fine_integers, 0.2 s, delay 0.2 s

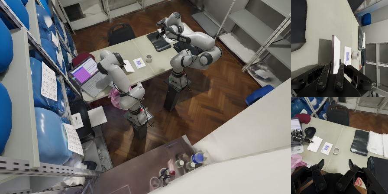R 344 -373 389, 47 1 -88, 2 -100 -1, 89. L 557 -9 50, -4 -80 -60, -16 -58 80, 28. Camera -511 654 1440, 35 -34 -87, -69 -72 0
34431,-37347,38855,-30392,-256,-7560,8920,55729,-863,5016,22021,-1985,380,2783

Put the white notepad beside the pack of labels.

34432,-37350,38854,-30392,-256,-7561,8920,56219,942,2875,23242,-2406,556,4059
